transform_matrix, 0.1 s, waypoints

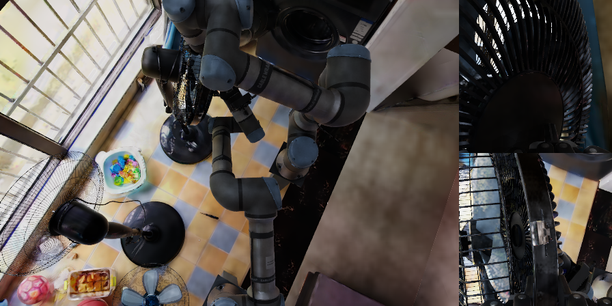R 415 -377 1091, -7 -25 -97, -94 -31 15, 26. L 444 -443 879, 81 -40 44, -44 -90 0, 0. Camera 113 80 1929, 12 -23 -97, -89 -46 0
right matrix: 0.338 -0.939 -0.068 0.415 -0.917 -0.312 -0.251 -0.377 0.214 0.147 -0.966 1.091; gripper: 0.026
left matrix: -0.391 -0.445 0.806 0.444 0.197 -0.896 -0.399 -0.443 0.899 0.003 0.438 0.879; gripper: 0.000

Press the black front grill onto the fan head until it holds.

right matrix: 0.338 -0.939 -0.071 0.415 -0.919 -0.313 -0.242 -0.377 0.205 0.147 -0.968 1.091; gripper: 0.039
left matrix: -0.391 -0.450 0.803 0.444 0.194 -0.893 -0.407 -0.442 0.900 -0.003 0.436 0.879
